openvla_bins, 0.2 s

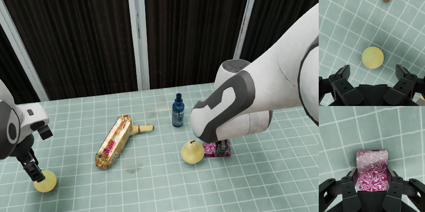R 189 124 860, 2 67 74, -7 74 -66, 52. L -340 165 726, 2 67 74, 58 59 -55, 85. Camera 755, -2 -67 -74

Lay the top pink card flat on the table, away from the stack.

118 133 118 128 128 128 132 128 128 128 128 128 128 254
